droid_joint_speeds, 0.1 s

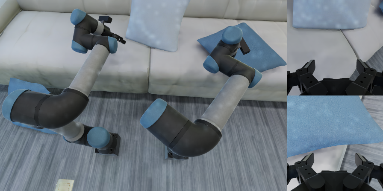R joints -217 -104 106 -120 -99 34, 445 -473 543, 27 -40 -88, -94 -31 -14, 85. L joints -188 -90 97 -123 -122 13, 566 176 552, 30 -57 -76, -54 -76 36, 85. Camera -156 -19 1214, 46 3 -89, 6 -100 0

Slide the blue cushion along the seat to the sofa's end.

[0.31, 0.26, 0.35, -0.80, -0.35, -0.13, 0.00, 0.33, 0.00, 0.06, 0.11, -0.10, 0.04, 0.00]
